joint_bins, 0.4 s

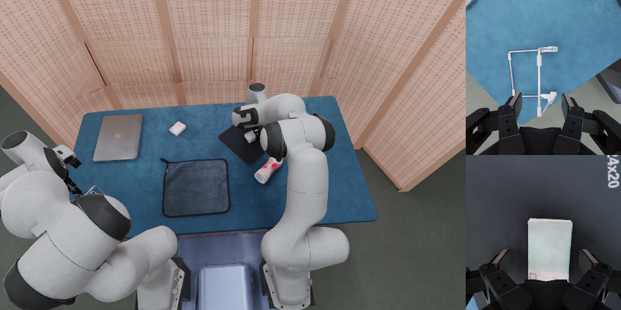R joints -1 42 8 -99 -8 140 27, 662 -180 24, -1 0 -100, -88 -48 1, 85. L joints 27 -21 19 -148 8 128 33, 286 545 241, 0 0 -100, -62 -78 0, 51. Camera -183 -26 1176, 53 -3 -85, -6 -100 0

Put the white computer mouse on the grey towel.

127 128 129 128 127 128 127 254 128 128 128 128 128 128 128 152
